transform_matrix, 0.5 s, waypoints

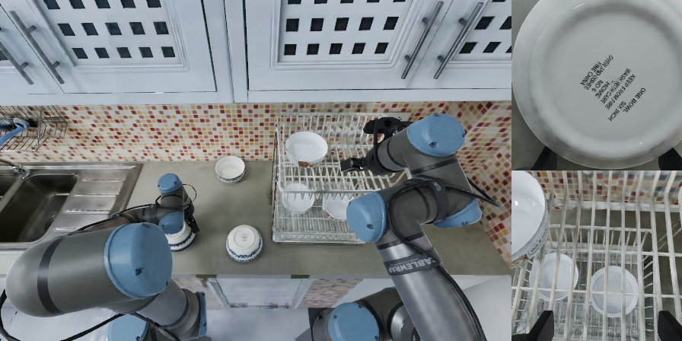R 374 -355 427, 49 2 -87, 3 -100 -1, 88. L 397 245 29, 0 0 -100, 82 57 0, 88. Camera -80 -60 983, 63 2 -78, 1 -100 -2
right matrix: 0.872 0.034 0.489 0.374 0.027 -0.999 0.022 -0.355 0.489 -0.006 -0.872 0.427; gripper: 0.088
left matrix: -0.572 0.820 0.004 0.397 0.820 0.572 -0.002 0.245 -0.004 0.002 -1.000 0.029; gripper: 0.088

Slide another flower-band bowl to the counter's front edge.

left matrix: -0.572 0.820 0.004 0.378 0.820 0.572 0.000 0.272 -0.003 0.003 -1.000 0.029; gripper: 0.087
